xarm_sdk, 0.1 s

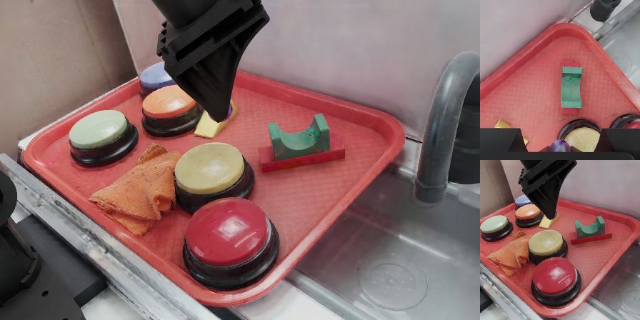R 246 -39 85, 31 -25 -91, -59 -80 2, 23. Camera 28 -362 313, 46 64 -62, 72 -68 -16
arm.set_servo_cartesian([246.0, -38.8, 84.7, 178.7, -23.8, -35.9])
arm.set_gripper_position(260)

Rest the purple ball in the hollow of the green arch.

arm.set_servo_cartesian([275.1, -65.8, 89.6, 179.7, -28.5, -37.3])
arm.set_gripper_position(145)
